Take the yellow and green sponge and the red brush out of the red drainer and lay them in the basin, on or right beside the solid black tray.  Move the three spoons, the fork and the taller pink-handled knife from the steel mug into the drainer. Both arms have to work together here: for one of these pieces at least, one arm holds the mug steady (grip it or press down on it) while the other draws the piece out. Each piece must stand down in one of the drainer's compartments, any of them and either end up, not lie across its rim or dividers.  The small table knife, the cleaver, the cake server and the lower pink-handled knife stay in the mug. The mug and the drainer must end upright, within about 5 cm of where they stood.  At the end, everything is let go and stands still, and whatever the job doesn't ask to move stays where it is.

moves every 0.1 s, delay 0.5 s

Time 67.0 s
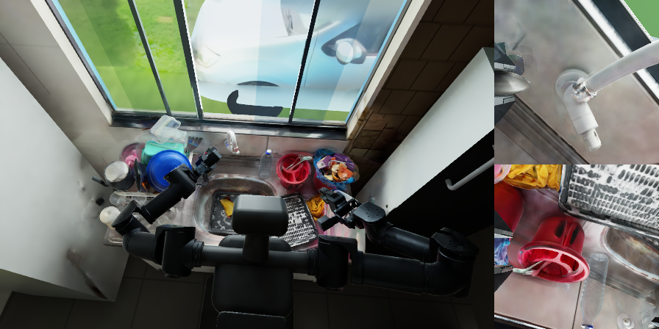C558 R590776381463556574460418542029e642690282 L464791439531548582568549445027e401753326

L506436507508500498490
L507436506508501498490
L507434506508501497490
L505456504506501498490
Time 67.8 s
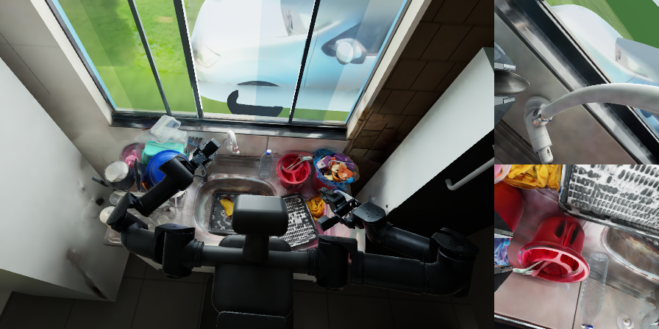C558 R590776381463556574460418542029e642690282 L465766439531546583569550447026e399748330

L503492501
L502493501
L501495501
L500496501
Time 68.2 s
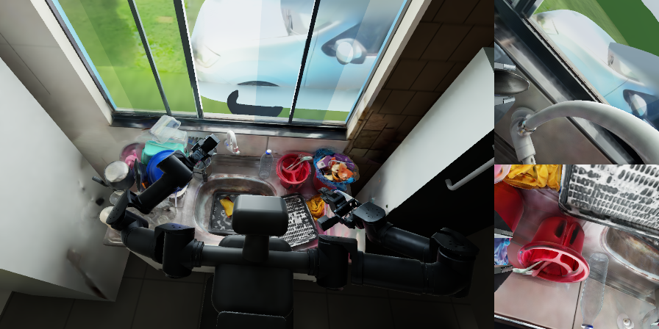C558 R590776381463556574460418542029e642690282 L465760440531543585569551449026e400747331

hold
hold
hold
hold
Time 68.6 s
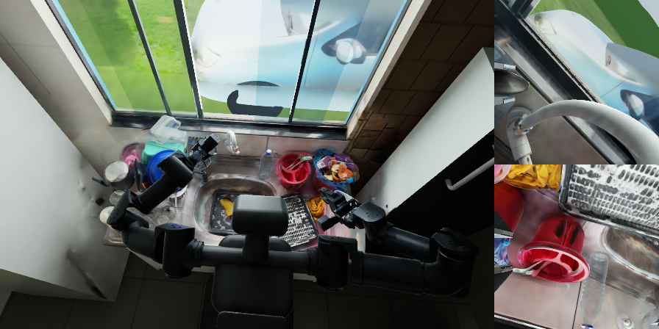C558 R590776381463556574460418542029e642690282 L466758440532542585569551449026e400747331

L507503487500500499490
L514507474500501498490
L519511466499503497490
L511508478
L512506479499502499490
L516505475500502498490
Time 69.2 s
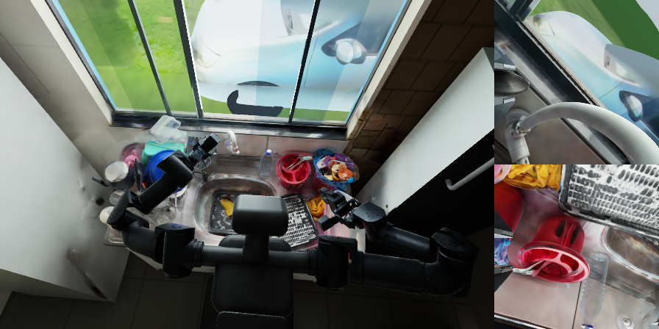C558 R590776381463556574460418542029e642690282 L466757439532541586569551450026e400748331

L522507468499504497490
L514506479499503498490
L516502482499504498490
L523499480498506496490
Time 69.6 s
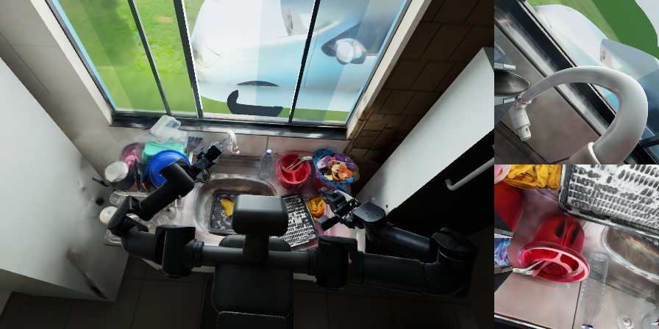C558 R590776381463556574460418542029e642690282 L472759430536540585569549448026e399751326

L529499475497508495490
L518500484498505497490
L520498486498506497490
L527496483497509496490
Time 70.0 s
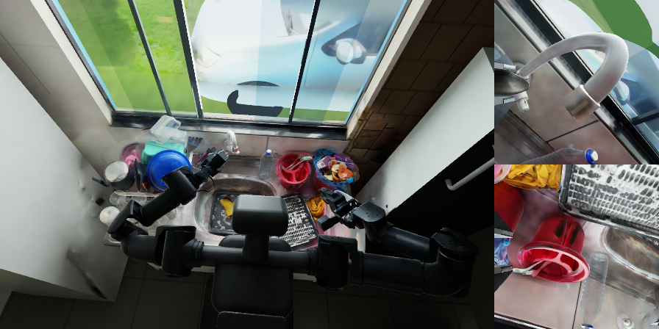C558 R590776381463556574460418542029e642690282 L480761420540539583569547444026e400753323

L533493480497511495490
L521494488499507497490e508507504
L522494490499507497490e511508506
L529493487497508495490
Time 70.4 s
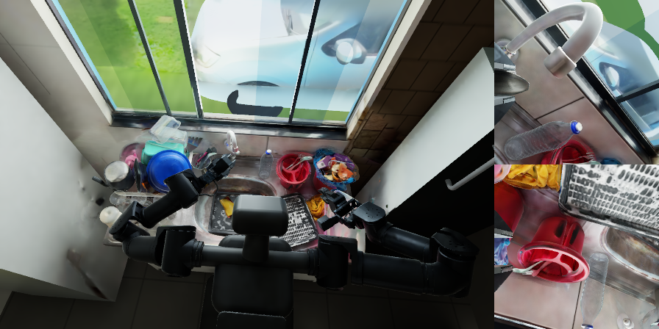C558 R590776381463556574460418542029e642690282 L488760413549539578566542438026e401755323

L534492485497510494490
L522495491498507497490
L522497495499505498490
L530496495499506497490
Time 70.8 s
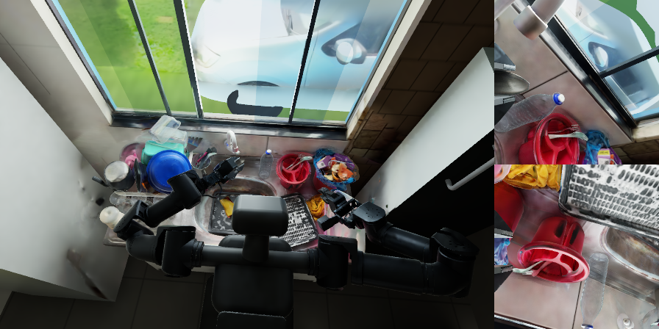C558 R590776381463556574460418542029e642690282 L498758408559538571560537430026e403757324

L537495492498508495490
L524497496499505497490
L524498499499503498490
L531499501500503498490
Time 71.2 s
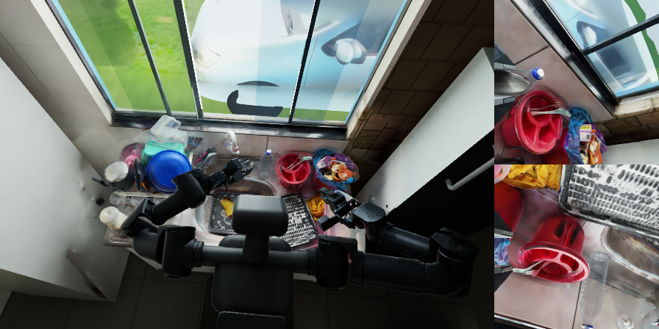C558 R590776381463556574460418542029e642690282 L510755403570536562554531422026e409759328

L538498501500505497490
L524500501500503498490
L524500503500502498490
L531501507501501498490
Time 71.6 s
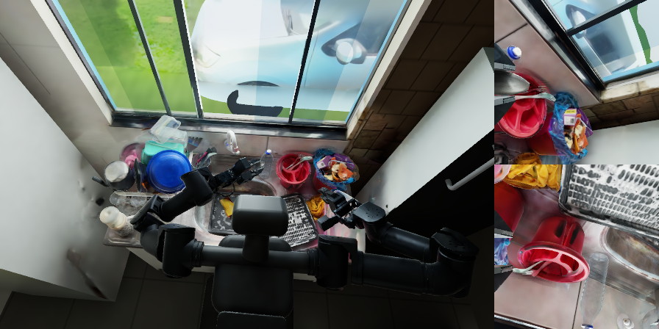C558 R590776381463556574460418542029e642690282 L520753401576533556549528417026e414762333

L538501507501501498490
L524502504
L524502504501501499490
L530502508502501498490
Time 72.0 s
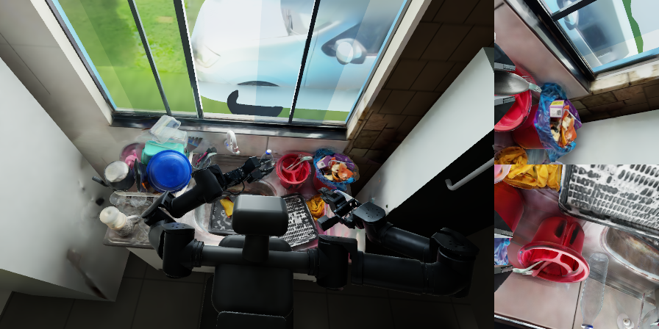C558 R590776381463556574460418542029e642690282 L532752402580530553546526415026e422763338

L538502507501502498490
L524502505
L524501505501501499490
L530502508502500498490
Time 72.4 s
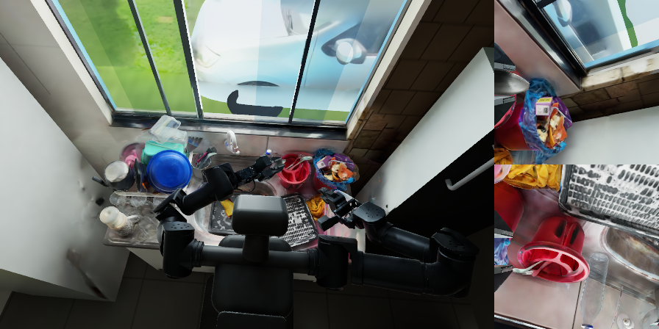C558 R590776381463556574460418542029e642690282 L543752404581527552546526415026e432765343

L537503507501501498490
L524503504
L523502505501501499490
L530502507502501499490
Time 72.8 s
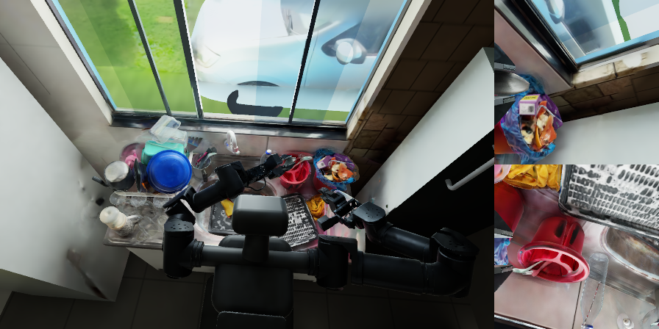C558 R590776381463556574460418542029e642690282 L555752408582524551545527415026e441764347

L535503506501501499490e523489511
L524502504e513488511
L519502506502500500490
L519502506
